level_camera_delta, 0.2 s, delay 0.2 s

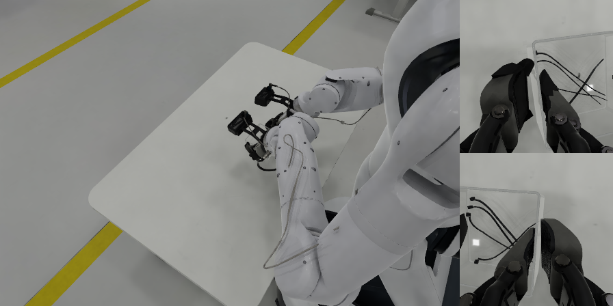R 130 750 633, -55 83 14, 48 17 86, 4. L 78 750 563, -31 82 47, 66 -17 73, 4. Camera 824, 0 81 59, 100 0 0

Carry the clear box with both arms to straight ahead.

R504526498499500499496 L505527498500500499496
